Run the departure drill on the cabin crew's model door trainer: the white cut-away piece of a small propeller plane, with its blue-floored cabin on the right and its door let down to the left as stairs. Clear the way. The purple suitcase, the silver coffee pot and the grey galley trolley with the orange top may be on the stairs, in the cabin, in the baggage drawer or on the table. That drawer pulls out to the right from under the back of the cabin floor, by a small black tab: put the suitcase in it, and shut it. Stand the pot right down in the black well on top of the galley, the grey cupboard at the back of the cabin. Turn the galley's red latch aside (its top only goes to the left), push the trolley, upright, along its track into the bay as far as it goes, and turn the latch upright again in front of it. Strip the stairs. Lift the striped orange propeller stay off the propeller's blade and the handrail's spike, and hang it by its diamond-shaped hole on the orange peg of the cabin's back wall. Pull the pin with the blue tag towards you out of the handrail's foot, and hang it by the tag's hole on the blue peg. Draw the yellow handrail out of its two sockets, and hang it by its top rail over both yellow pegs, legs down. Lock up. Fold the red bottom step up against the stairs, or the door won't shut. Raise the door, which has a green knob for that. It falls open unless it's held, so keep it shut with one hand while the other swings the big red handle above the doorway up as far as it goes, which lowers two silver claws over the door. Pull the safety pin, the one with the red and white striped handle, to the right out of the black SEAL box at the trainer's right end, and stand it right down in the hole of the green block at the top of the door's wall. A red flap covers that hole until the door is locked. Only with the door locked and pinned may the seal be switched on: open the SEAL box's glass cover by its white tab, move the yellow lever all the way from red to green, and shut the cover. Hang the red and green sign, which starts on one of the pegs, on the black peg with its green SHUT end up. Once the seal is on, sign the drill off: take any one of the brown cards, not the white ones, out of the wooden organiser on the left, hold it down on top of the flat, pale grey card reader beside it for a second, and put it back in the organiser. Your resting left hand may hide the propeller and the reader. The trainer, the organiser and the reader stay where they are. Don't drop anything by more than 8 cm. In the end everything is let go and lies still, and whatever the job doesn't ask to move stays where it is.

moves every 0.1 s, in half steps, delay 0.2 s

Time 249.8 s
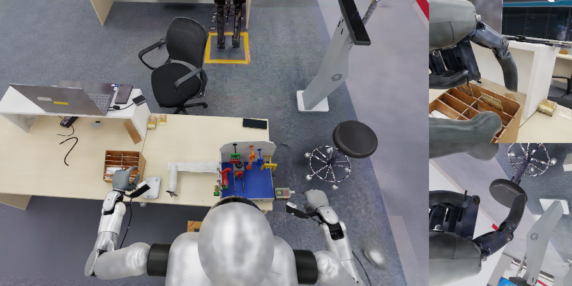C561 R607792328510599511496489599043e622762231 L394787363520574564507564424028e385759260

L413576470488490545500e484482514
L446544478494496527500e491488509
L479518491498498512500e495496503
L496504497
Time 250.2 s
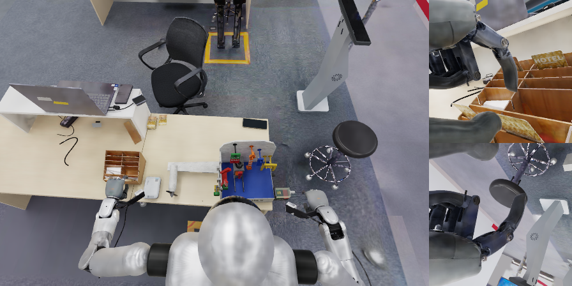C561 R607792328510599511496489599043e622762231 L377804357491581558494558418028e382756263

hold
hold
hold
L501504508
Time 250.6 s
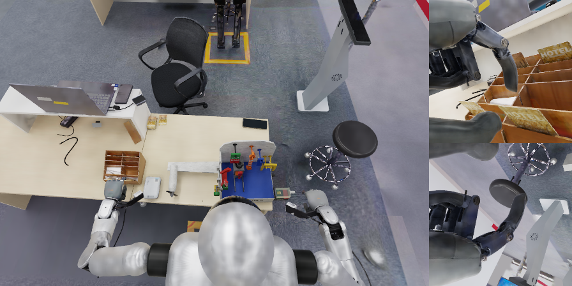C561 R607792328510599511496489599043e622762231 L376804357490581558494558418028e382756264

L500508514496502499500
L499508518
L500506516
L502506514e519518509
L503506510498500500500e517518506
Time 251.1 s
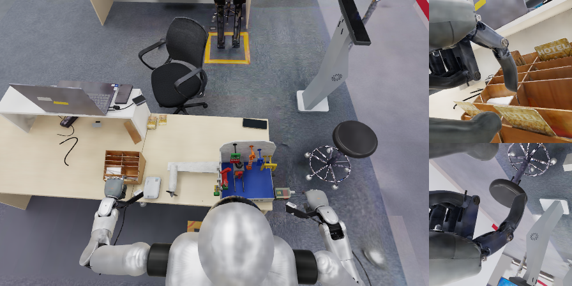C561 R607792328510599511496489599043e622762231 L375805360490582557493556418028e383757266

L499506508
L499508508
L501508506
L503508506
